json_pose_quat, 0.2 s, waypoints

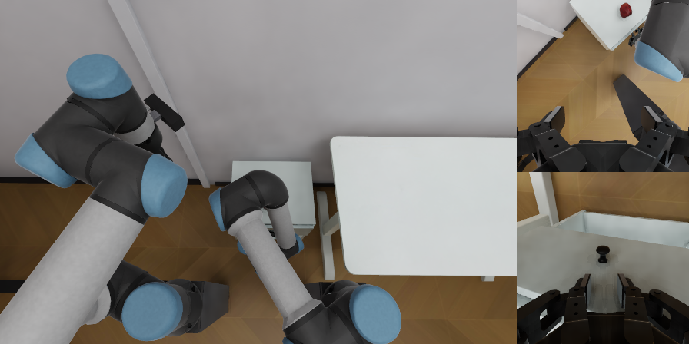R 311 -33 -338, 35 -32 -88, -1 94 -34, 30. L 321 250 401, -2 -1 -100, -67 -74 2, 85. Camera 44 17 983, 41 0 -91, 1 -100 1
{"right": {"position": [0.311, -0.033, -0.338], "rotation": [0.172, -0.034, 0.969, -0.171], "gripper": 0.030}, "left": {"position": [0.321, 0.250, 0.401], "rotation": [0.008, 0.932, -0.361, -0.010], "gripper": 0.085}}

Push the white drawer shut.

{"right": {"position": [0.306, -0.033, -0.340], "rotation": [0.172, -0.035, 0.968, -0.179]}}
